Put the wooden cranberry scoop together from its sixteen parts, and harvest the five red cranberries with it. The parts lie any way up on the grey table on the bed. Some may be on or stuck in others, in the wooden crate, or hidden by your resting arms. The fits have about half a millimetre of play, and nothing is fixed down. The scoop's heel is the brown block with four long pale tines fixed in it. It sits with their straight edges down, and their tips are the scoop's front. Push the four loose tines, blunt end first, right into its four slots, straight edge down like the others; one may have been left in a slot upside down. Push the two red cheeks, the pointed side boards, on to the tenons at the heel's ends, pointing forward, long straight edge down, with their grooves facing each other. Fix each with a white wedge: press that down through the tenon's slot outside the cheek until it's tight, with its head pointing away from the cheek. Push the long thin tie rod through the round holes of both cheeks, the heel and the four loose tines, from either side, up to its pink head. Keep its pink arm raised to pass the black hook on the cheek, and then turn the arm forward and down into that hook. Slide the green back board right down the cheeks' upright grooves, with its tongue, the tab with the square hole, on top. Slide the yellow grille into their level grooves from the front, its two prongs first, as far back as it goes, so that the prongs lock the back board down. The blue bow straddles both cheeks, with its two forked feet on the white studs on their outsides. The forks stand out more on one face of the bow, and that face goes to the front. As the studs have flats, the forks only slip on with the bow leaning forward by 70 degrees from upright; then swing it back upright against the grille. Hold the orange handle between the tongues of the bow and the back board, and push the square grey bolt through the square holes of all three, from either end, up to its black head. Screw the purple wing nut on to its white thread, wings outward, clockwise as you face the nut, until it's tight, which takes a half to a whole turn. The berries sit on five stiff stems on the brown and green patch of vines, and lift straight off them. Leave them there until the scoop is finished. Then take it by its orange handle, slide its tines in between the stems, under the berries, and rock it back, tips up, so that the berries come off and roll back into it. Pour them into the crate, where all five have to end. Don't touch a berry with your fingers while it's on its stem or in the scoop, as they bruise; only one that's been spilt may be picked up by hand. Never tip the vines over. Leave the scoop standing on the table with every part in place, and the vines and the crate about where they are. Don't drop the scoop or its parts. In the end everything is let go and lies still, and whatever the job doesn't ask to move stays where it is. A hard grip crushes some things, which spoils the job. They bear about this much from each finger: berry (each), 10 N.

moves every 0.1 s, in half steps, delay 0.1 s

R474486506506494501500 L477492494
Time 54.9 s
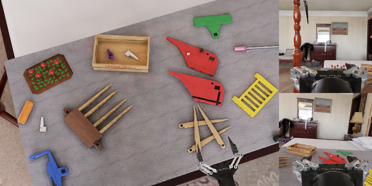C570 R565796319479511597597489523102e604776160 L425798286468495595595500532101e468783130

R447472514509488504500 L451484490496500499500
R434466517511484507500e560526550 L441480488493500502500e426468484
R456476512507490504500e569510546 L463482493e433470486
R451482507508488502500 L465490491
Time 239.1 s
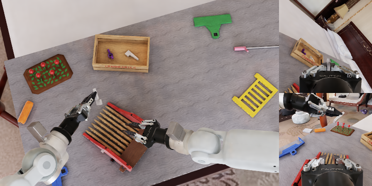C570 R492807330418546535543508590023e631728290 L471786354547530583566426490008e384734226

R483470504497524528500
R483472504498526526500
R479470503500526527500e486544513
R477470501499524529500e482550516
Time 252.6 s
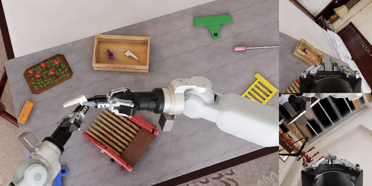C570 R472714321403479486524448418008e626728294 L467783346547530583566425490019e382732215

R510540484529488480493e500498500 L527510474487520519500
R513542489529488482493 L531514473488522524500
R513548489529486482493 L535526474488524524500
R515554496529484482493 L536538470484524523500
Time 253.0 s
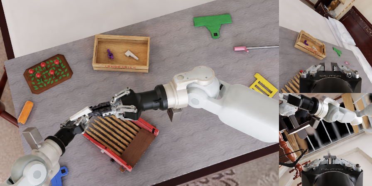C570 R474724317404497473526464411008e626726295 L473788339554547570575435486019e382730217

R519558497529482482493 L531538475486522523500
R522562501527484482493 L531540475486522523500
R524566504527484482493 L531544475484524523500
R514538503515490489493 L517524488492514515500e507500529
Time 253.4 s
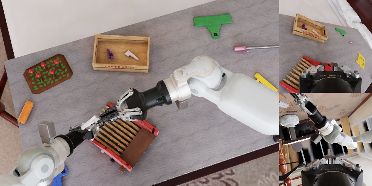C570 R479737316409517462534479408008e624724296 L480797332555564554582447479019e384726224

R517536508513490491493e489506510 L515522491495512513500e507500529
R527556507520482486493e485506513 L526536478487518518500
R518542511515488489493 L522528485490514514500
R519540513515490489493 L519526488493512513500
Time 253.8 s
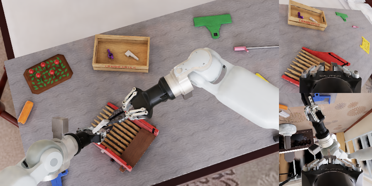C570 R483746317414528457541486410008e621724298 L484803329553572544585454473019e387725232

R530554513520484486493 L519538480489516518500
R525548516515488489493 L523530483490514516500
R524546518515488489493 L522528487490514514481e529466548
R535554519517484488493 L523536483490516516481e536460556
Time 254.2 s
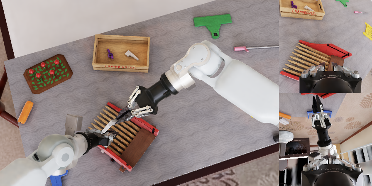C570 R490757319422541452550493413008e618723300 L488810324548581533586462467011e391721241

R532550520515486489493 L521536482490516516489
R533550525513486489493 L521536482490514514500
R535554525515484487493 L520538484490514516500
R537554527515486487493 L523542481488516516500e555458561
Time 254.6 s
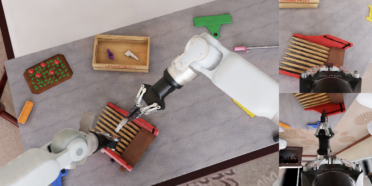C570 R497768324432553449559499419008e614722302 L492818320542588522586469460000e398716251

R538552528515486487493 L522544485490514514500e561456560
R540552530515484489493 L515546489492512515500
R540552530513484489493 L520548486493512513500
R526536521508492492493 L515532491494508509500e550476539
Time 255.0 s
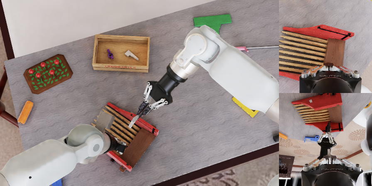C570 R506778329443564448568502427008e610720304 L497827316534593512585475453000e408711261

R526536519508492492493e482478506 L507522498e543468527
R536548523511488490493e469456507 L498518508
R542554529514486487493 L501522504
R530536522511492490493 L503516503e526482512
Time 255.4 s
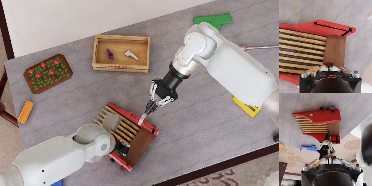C570 R513788334451571449574503433008e605717306 L498831316533594510585476452000e415708266

R527536517508492492493 L503510503e530472511
R532552520508488492493e473492508 L497506505
R536562521509488488493 L499508504
R523540514508492492493 L501506504e519484507
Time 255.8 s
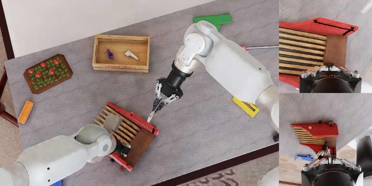C570 R520797338460577451579503439008e601714307 L498833316533594510585476452000e418705268

R513544505505494495493 L503508503e524482510
R514564503505494495493 L502514500
R511550498503496495493 L502514499
R501542494 L501512496
